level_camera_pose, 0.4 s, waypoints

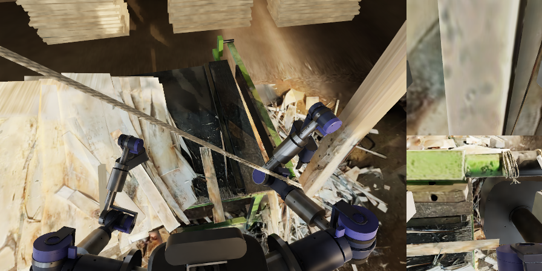R 393 974 548, 1 100 -8, 15 -8 -99, 90. L -393 1237 626, -1 100 0, 81 1 59, 89. Camera 2148, -2 82 57, 100 2 0
R598743387501600492515492401090 L402809406499600500581501559089

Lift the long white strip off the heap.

R598744387 L403817407499600500581501558089
